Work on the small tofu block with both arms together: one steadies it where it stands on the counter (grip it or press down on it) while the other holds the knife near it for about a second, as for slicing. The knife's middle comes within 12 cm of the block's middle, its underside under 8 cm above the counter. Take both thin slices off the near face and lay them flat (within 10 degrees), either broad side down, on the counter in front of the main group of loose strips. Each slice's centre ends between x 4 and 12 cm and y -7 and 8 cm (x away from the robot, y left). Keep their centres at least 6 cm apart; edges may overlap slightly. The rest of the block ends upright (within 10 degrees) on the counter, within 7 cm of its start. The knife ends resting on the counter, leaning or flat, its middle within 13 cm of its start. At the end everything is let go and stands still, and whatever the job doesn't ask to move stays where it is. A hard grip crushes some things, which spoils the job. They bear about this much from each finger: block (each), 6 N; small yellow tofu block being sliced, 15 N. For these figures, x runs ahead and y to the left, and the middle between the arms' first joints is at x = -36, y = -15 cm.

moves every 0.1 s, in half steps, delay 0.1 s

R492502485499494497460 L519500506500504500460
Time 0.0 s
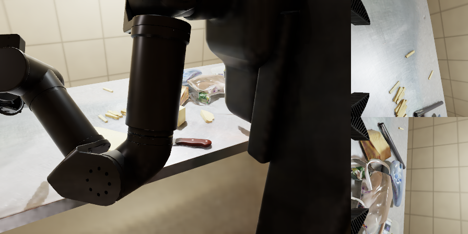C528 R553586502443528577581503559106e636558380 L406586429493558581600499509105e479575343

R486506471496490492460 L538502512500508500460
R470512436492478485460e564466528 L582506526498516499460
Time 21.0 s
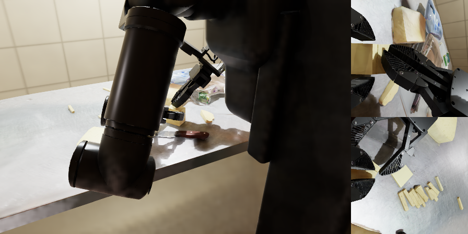C528 R499610479436577494491500600014e618554473 L499616474545542579587500451062e478574339

hold
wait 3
L502500501501502498489
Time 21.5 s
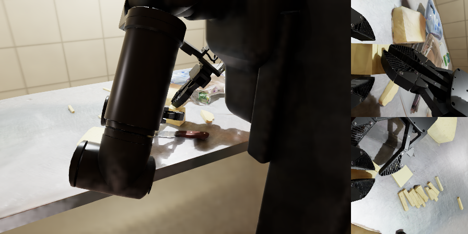C528 R499610479436577494491500600014e618554473 L499616474545542579587500451062e478574340

L502500501501502498489
L500500500500500500491
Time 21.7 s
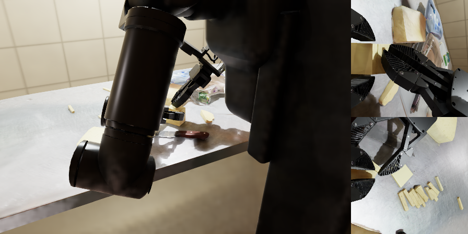C528 R499610479436577494491500600014e618554473 L499616474545542579587500450061e478574340

hold
hold
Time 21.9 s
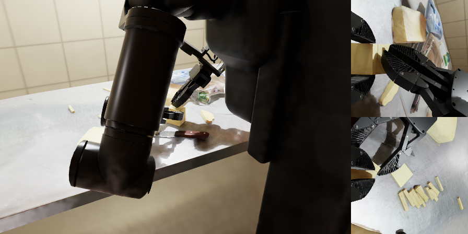C528 R499610479436577494491500600014e618554473 L499616474545542579587500450054e478574340

hold
L499498497
L497500495
L496500492
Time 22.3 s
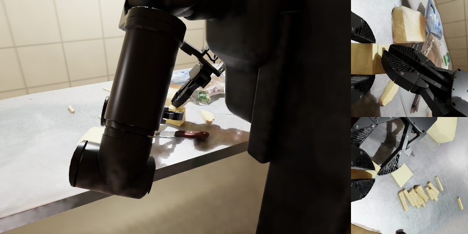C528 R499610479436577494491500600014e618554473 L499616474545542579587500450054e478574340

L493500487
L492498485
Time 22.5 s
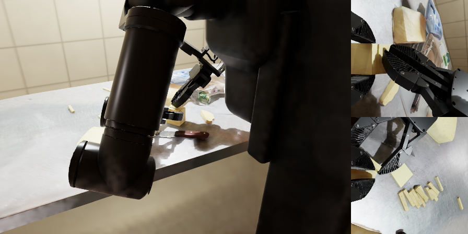C528 R499610479436577494491500600014e618554473 L499616474545542579587500451054e478574339

L491496482
L490490484
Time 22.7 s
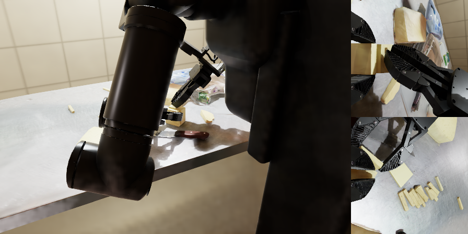C528 R499610479436577494491500600014e618554473 L498616472545542579587500450054e477573338

L491484489
L494490494
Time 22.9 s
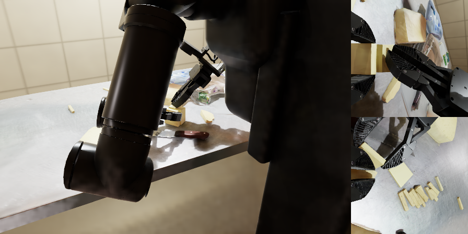C528 R499610479436577494491500600014e618554473 L498615471545542579587500450054e477572336

L497498497
hold
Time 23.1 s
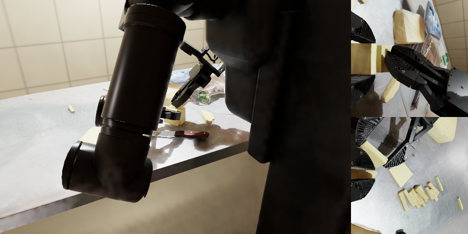C528 R499610479436577494491500600014e618554473 L497614470545542579587500450054e477572336

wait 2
R500486500 L492496498500508508500
R502470501 L485492495498514514500
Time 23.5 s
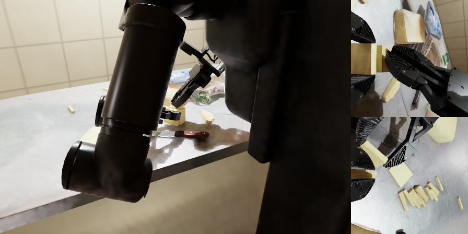C528 R499610479436577494491500600014e618554473 L497614469546543578586500449054e476572336

R515450505499498502540 L470480495497526529500
R526434512501498504540 L461474492496536541500
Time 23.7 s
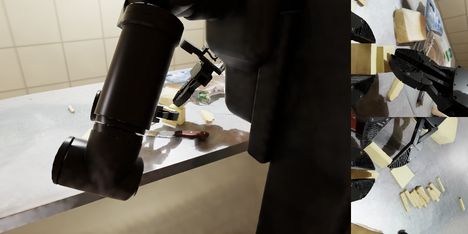C528 R501609478437578494491501600014e618554473 L496613469547545576584503446054e473571336

R538436518503500503540 L451468495495542549500
R541438515503500503540 L452468493495544549500
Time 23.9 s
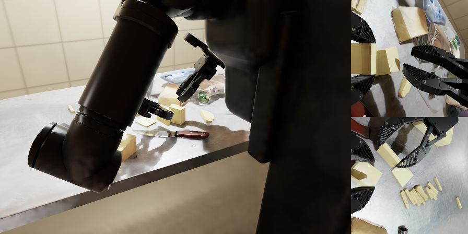C528 R505602479437577493491501600047e622551474 L490611467550557566572516432054e461567340

R542446513501500503537 L453476498495544549500
R539450510501500503525 L454486498495542549500
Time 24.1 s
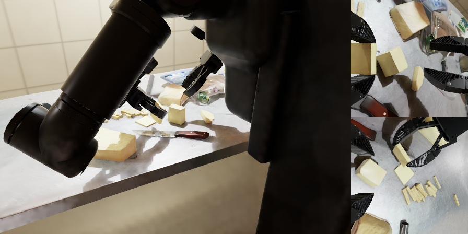C528 R510597481437577494491500600071e627547475 L486608466549567556556526421054e451562345

R527464508501500503512 L456496501494542546500
R513474504 L454504500493544548500
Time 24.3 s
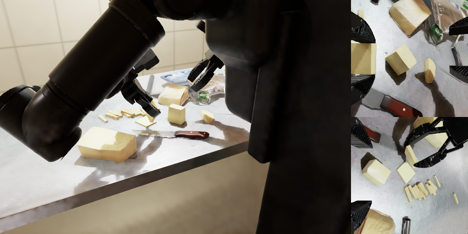C528 R514593482437577494491500600088e630545475 L481607465545576547538532413054e444558350

R504484499 L453510504493544548500
R498490499 L456514505493542548500
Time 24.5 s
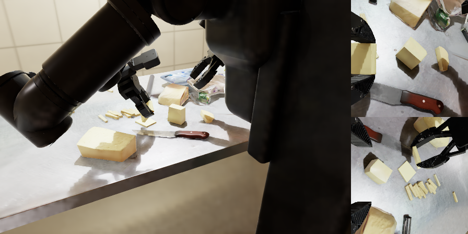C528 R515592482437577494491500600090e632544475 L478608465539583540522534409054e441555354

R495492496 L456518505494542546500
R495492496 L458522506494544546500
